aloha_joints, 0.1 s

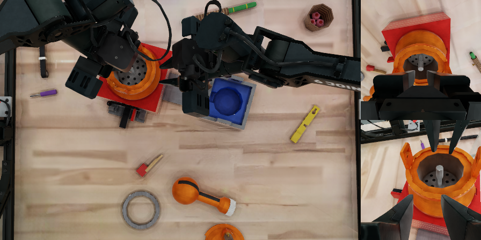R joints -19 106 70 -2 -21 -4, 116 39 165, -8 83 -55, 99 -1 -16, 28. L joints 32 102 87 -67 15 57, 144 132 163, -15 -30 -94, 90 -44 0, 20. Camera -4 4 865, 4 1 -100, -1 -100 -1
[0.562, 1.777, 1.522, -1.168, 0.265, 0.992, 0.26, -0.329, 1.843, 1.225, -0.030, -0.374, -0.072, 0.35]

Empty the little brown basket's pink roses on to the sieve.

[0.568, 1.776, 1.545, -1.196, 0.265, 1.001, 0.25, -0.329, 1.843, 1.225, -0.030, -0.374, -0.072, 0.34]
